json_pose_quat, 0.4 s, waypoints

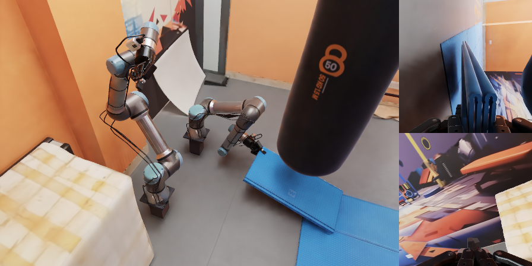R 87 -411 1055, 33 -88 -33, -86 -13 -49, 0. L 535 287 197, 90 -39 -21, 19 -8 98, 33. Camera 614 -1097 1570, -29 69 -67, 92 39 0
{"right": {"position": [0.087, -0.411, 1.055], "rotation": [0.189, 0.519, -0.630, 0.546], "gripper": 0.000}, "left": {"position": [0.535, 0.287, 0.197], "rotation": [0.527, 0.648, 0.429, 0.344], "gripper": 0.033}}

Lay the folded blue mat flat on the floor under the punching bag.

{"right": {"rotation": [0.188, 0.519, -0.630, 0.546]}, "left": {"position": [0.535, 0.287, 0.192], "rotation": [0.523, 0.652, 0.430, 0.342], "gripper": 0.072}}
